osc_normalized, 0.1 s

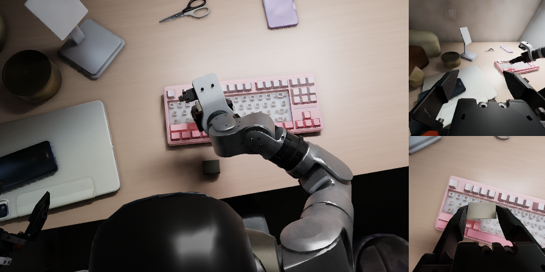R 303 -63 69, 63 11 -77, 20 -98 2, 49. L 164 273 198, 88 -40 -25, -39 -92 11, 82. Camera 86 -22 735, 22 -4 -98, -17 -99 0

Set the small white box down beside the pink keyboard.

[0.002, 0.001, 0.003, 0.000, 0.000, 0.000, -0.03, 0.000, 0.000, 0.000, 0.000, 0.000, 0.000, -1.00]
